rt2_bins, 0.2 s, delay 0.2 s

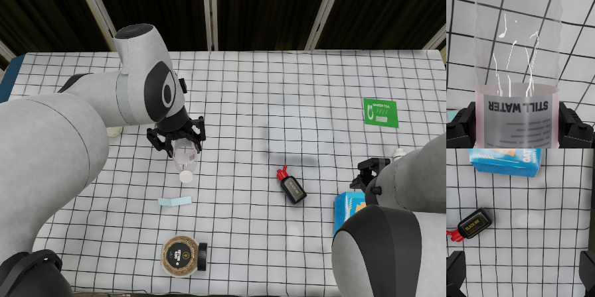R 335 -245 314, 0 2 -100, -100 -2 0, 85. L 497 94 112, -33 -20 -92, 26 -96 11, 54. Camera 238 -23 862, 34 3 -94, 7 -100 0

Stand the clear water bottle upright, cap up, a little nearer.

0 128 128 128 128 128 128 0 124 128 133 119 155 136 212
